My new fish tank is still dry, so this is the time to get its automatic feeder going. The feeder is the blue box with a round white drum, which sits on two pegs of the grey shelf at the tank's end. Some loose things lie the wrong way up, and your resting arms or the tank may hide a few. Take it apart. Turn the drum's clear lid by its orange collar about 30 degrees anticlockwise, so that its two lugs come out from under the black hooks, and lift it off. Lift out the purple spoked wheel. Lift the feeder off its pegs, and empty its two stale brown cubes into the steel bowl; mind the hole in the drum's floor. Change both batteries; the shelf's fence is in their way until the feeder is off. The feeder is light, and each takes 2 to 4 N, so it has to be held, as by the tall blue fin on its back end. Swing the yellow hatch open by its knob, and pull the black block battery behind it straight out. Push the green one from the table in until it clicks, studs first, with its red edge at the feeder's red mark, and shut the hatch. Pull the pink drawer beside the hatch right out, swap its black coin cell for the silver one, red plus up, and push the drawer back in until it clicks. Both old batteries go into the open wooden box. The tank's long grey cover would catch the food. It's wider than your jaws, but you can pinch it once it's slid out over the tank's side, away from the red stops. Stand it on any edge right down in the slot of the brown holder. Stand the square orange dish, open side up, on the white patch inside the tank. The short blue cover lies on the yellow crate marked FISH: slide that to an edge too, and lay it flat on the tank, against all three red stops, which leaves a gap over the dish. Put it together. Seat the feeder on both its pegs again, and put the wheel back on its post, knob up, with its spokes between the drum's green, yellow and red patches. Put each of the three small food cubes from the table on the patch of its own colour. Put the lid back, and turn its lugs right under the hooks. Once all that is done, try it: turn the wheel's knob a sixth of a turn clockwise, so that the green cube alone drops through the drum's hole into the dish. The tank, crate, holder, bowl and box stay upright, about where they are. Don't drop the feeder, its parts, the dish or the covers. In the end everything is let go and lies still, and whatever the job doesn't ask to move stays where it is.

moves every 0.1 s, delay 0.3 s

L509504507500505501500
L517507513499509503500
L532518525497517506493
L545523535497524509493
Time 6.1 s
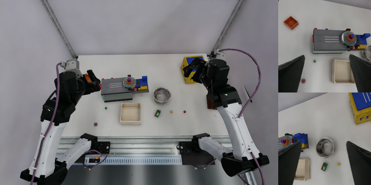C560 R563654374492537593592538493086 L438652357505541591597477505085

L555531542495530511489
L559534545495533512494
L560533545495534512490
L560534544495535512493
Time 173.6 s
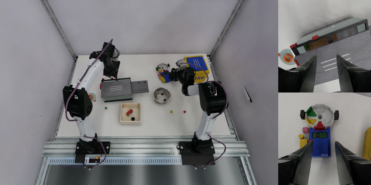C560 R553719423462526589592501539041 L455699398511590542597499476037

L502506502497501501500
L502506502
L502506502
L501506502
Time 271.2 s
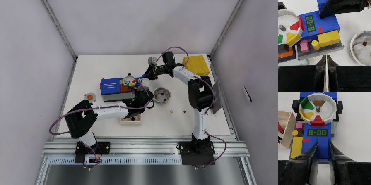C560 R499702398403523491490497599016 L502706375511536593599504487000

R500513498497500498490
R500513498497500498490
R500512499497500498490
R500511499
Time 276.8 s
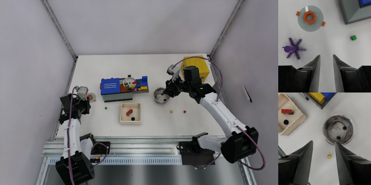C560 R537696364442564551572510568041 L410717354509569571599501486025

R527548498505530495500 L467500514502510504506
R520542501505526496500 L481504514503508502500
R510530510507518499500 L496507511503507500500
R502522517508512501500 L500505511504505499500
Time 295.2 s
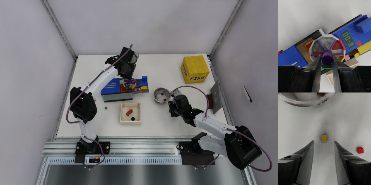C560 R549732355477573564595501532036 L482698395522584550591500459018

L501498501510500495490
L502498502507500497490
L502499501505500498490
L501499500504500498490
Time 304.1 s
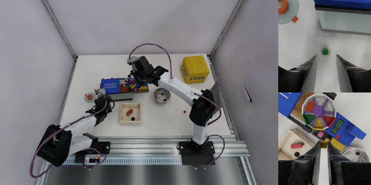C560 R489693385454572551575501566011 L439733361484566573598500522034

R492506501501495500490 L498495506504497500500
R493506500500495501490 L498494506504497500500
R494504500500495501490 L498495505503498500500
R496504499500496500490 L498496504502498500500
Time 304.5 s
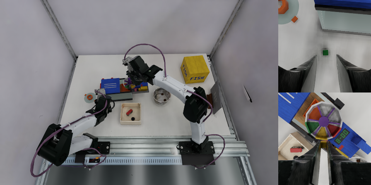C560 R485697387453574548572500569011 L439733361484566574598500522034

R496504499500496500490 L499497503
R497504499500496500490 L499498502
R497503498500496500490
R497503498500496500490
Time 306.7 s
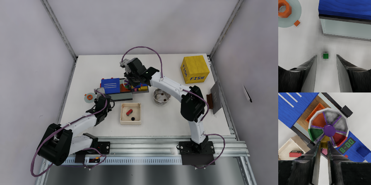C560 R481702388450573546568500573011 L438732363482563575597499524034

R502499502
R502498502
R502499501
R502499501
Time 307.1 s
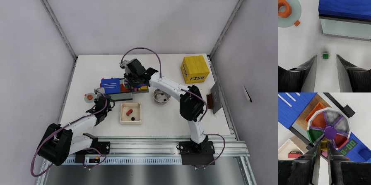C560 R481704388450574546568500573011 L438732363482563575597499524034

R502499500
R502498500
R501498500
R500496500
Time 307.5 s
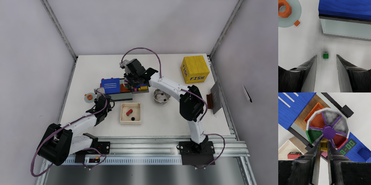C560 R481704388451574547569499572011 L438732363482563575597499524034

R500496500
R500496500
R500496500500500500514 L501503503502501499500
R500497500500499500514 L502507506503501498500
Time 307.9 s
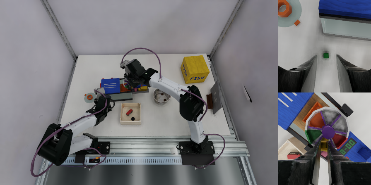C560 R481705388452574547570500571011 L438732363482564575597499524034

R500497500500499500512 L501512506503501498500
R500497500 L499519503
R500497500 L498522498499501501500
R500497500 L498519497
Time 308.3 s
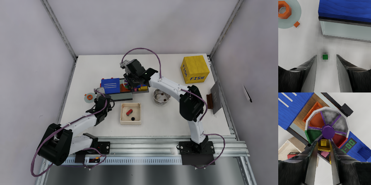C560 R481705388452574547570500571023 L438731364482562576597498525034

R501493499 L499514497
R502491498 L498511496
R503489497 L498511495
R504489496 L497511495498501501500
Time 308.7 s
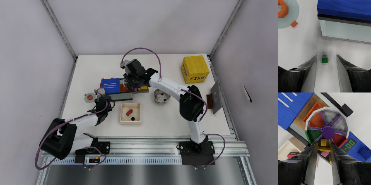C560 R481705388452574548570500571023 L438735365482562576597497526034

R505487495 L497512494497501502500
R505485495 L497513493497501502500
R504485496 L497512494497502502500
R503485497 L497511494498502502500
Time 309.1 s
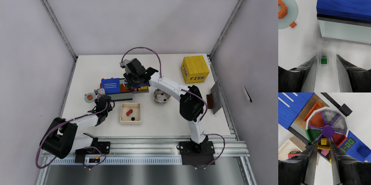C560 R481703388453574547570500571023 L438735365482562577597496526034

R502487498 L498511494498502501500
R502489498 L498511494498502502500
R502490498 L498511494497502502500
R501490498 L498509494497501502500
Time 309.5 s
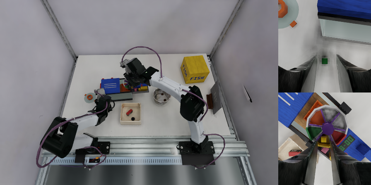C560 R482702387453575547570500571023 L438736365482562576597497526034

R501493499 L499505497
R500497500
hold
R500503501
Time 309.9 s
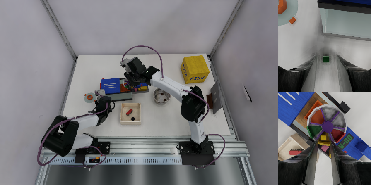C560 R482700387452574547570500571023 L437738364482563575597498525034

R500504501
R500503501
R500503501
R500503501
R500503500
R500504500
R500504500
R502498498 L500500500500500500466
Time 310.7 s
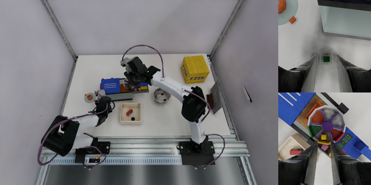C560 R483699387452573548570499572023 L437739364482563575597499525034

R504495495499500499500 L500500500500500500466
R505492494 L500500500500500500479
R505490494 L500500500500500500490
R505487496 L500500500500500500490
R504484496 L500500500500500500490
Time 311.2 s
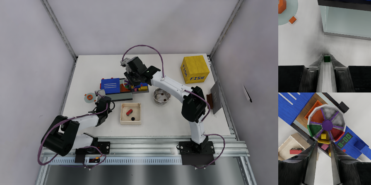C560 R483699386452574547570499572023 L437739364482563575597499525011

R504481497
R503479497
R503480497
R503483497
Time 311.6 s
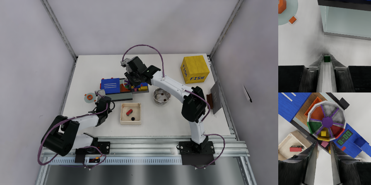C560 R484698386454576546570499572023 L437739364482563575597499525011

R503487497
R503490498
R502490498
R502490498
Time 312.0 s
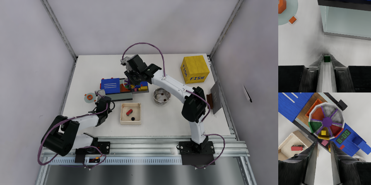C560 R484695386453575547570499572023 L437739364482563575597499525011

R501490498
R501491499
R501492499
R501496500
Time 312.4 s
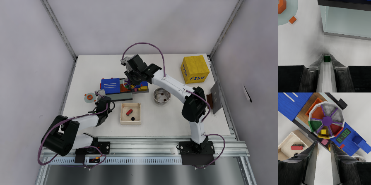C560 R484695385453575546570499572023 L437739364482563575597499525011

hold
hold
R499502500
R499502500
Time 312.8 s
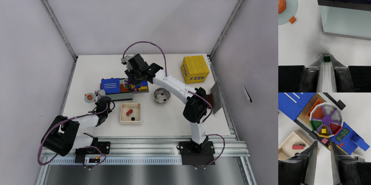C560 R485692385452574547570499572023 L437739364482563575597499525011

R499502500
R500503500
R500503500
R500503500
R500503500
R512507498498510500500 L498496495497500501490
R523512496496519499500 L496492490495500502490
R541519488492531499500 L497479487493502502490
R554520485490541499500 L500467488493504502490
R563520481489548499500 L511447490495510501490
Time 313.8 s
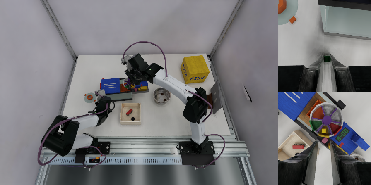C560 R485693384453575547571500570023 L437739363482564575597499525011

R567521480489551499500 L519436487494516502490
R572525481491554498500 L527427485494522502490
R576529480492555496500 L534422486495525502490
R577530479496556495500 L544428497497528502490
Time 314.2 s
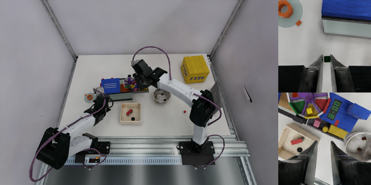C560 R498699378470581551589504545023 L438727362485565575598499521011

R577528478499556494500 L553434509498531501490
R579528477503556493500 L561455527498532502490
R581527477505556491500 L566470541499532502490
R584527477509555489500 L563486545499529502490
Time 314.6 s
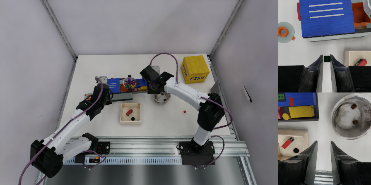C560 R520707371501586551600503493023 L452697364506561579600497495011

R586527477512554487500 L561490546501527501490
R588528475516551485507 L547488538505520498490
R589527473519549484507 L537491531507514497490
R581524476519543484508 L523497519506509497490
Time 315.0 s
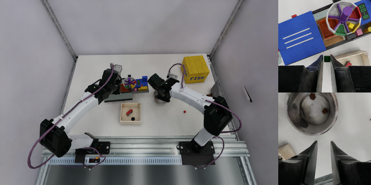C560 R540715364530583546585499447023 L469696378522568570595500470011

R571521480518537485500 L516499513505506497490
R553519489514526488500 L512499508504504497490
R540520493509517490500 L509500505503503498490
R528518498506510491500 L507501503502502499490
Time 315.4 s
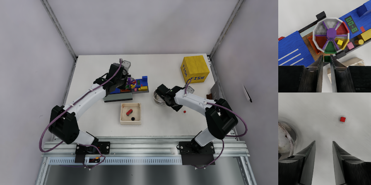C560 R559723357553575539559501419031 L475698384528567568592500461011

R521516500503505492500 L506502501
R519514498501503491500 L506501500
R519513495499502490500 L505500500
R518509494498502490500 L505499500
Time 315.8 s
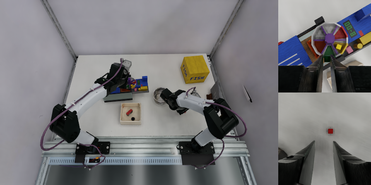C560 R568729356562570535543507410032 L476698386530566569592500461011

R518507494498502490500 L505499500
R517505494498502491500 L505499500
R517504493498502491500 L504500500
R517504493498501491500 L502500499
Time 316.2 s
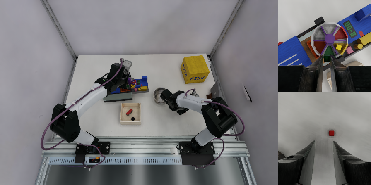C560 R568731356562570535543507410032 L477698386530565570592500460011

R517504493498501490500 L501501499
R515504493498501491500
R511501496499501494500
R507499497499501496500
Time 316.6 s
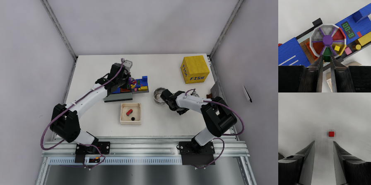C560 R569732356563569535543506410032 L477698386531565570591500459011

R504498498
R502499497
R500500498
hold
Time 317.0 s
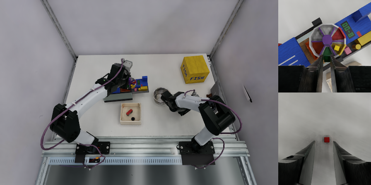C560 R572733355568565534542504409032 L478698386531565570591500459011

hold
hold
R498500501
R498500501
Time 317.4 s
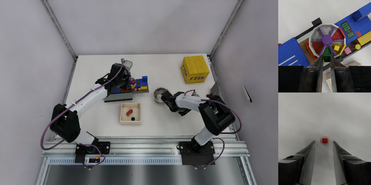C560 R573732355569565533541502409032 L478698386531565570591500459011

R498500501
R498500501
R498500501
R498500501
L502503502500501499490
L503506504
L503508505501501499490
L503509506
L502509505
L502506506
L501506505501500500490
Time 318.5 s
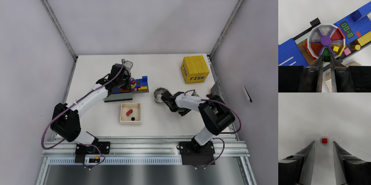C560 R573732355569564533541502409032 L478700386532565569591500458011

L501506505
L500505504
L500503503
L500501503
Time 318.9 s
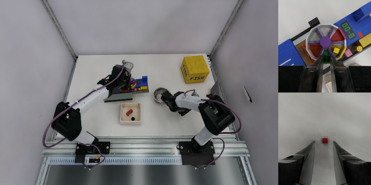C560 R573732355569565533541502409032 L479702387532565569591500458011

L500500502
L500500502
hold
hold
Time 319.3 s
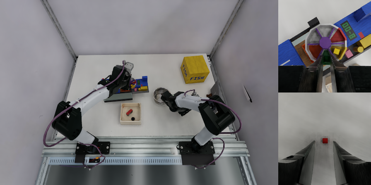C560 R573732355569565533541502409032 L479703387532565569591500458011

hold
hold
hold
hold
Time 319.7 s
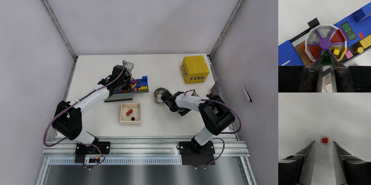C560 R573732355569565533541502409032 L479703387532564569591500458011

R498506502500499504500 L499499501499500500514
R497513504499498508500 L499500501499500500514
R498517503498497510500 L499499500499500500512
R503519500497497510500
R503515499497497508500 L500497500
R502510500498498507500 L500497500
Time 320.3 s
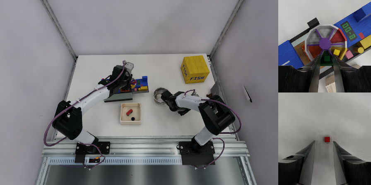C560 R572734356566567533542503409032 L479704387532565569591500458023

R500506501499498505500 L499494498
R501504499500498503500 L499491498
R502503497 L498488497
R503502497 L498485497
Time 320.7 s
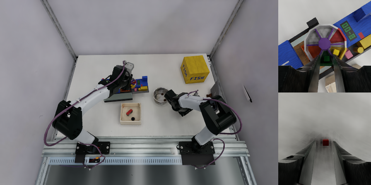C560 R573739356561573530542502409032 L479704387533565569590500457023

R503501497 L498484496
R503501498500500501500 L497482495
R503500497 L498482496
R503500497 L498483497
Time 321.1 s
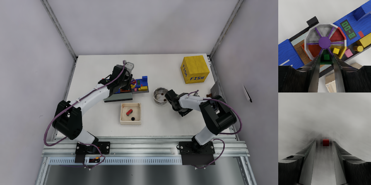C560 R573740355560574530543502410032 L479703387532566568590500457023

R503500498 L499484498503500499500
R503500498 L499485499503500499500
R502499499 L499485499503500499500
L499485500503499498500
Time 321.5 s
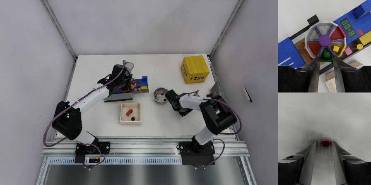C560 R573740355560575530543502410032 L479703386532567567590500457023

L499486500503499498500
L500490500
L500497500
L499502501
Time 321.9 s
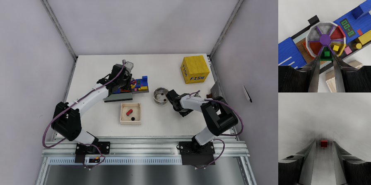C560 R574740355559575530543502410032 L478700386532566568590500457023

L499504500
L499504500
L500503500
L499503501
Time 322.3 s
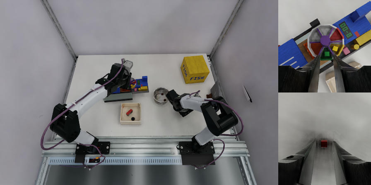C560 R574740355559575530543502410032 L478698386533564569590500457023

L499503500
L500503500
L501503500
L500503500
R500501500500500500468 L498498497
R500501500500500500468 L497495494498500501500
R500501500500500500479 L496491492
R500500500500500500490 L497489494
R500500500500500500490 L497486496
R500500500500500500490 L498484496
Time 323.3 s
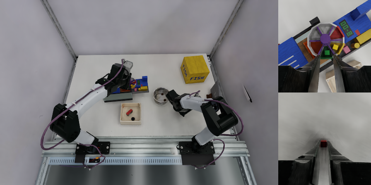C560 R574740355559575530543502410011 L478699385532566568590500457023

L499481496
L499482497503500498500
L499482498503500498500
L499483498503500498500
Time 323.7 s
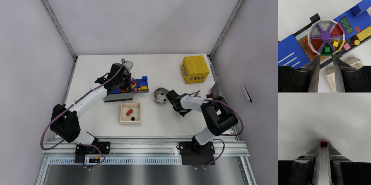C560 R574740355559575530543502410011 L477697384531568566590500457023

L500485498503500498500
L500486499503500498500
L500488499503500498500
L500489499
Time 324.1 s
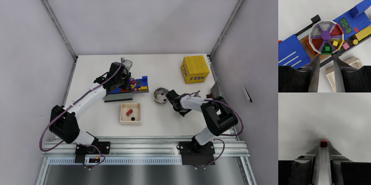C560 R574740355559575530543502410011 L477695383532567567590500457023

L500489499
L500489499
L500490499
L501494500
L501498500
